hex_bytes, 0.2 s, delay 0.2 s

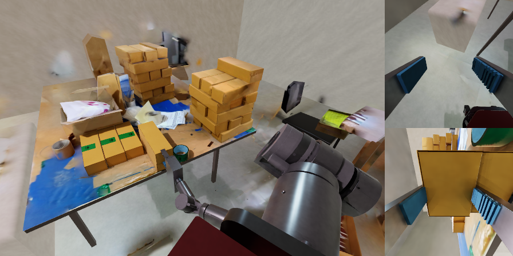R -137 638 652, -49 0 87, 0 100 0, 64. L -616 733 -104, -61 67 41, 56 1 83, 74. Base. Head -55 35. Camera 735, 0 58 82, 100 0 0

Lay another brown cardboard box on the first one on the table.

826809780801811807000800800800800800800000800800800800800
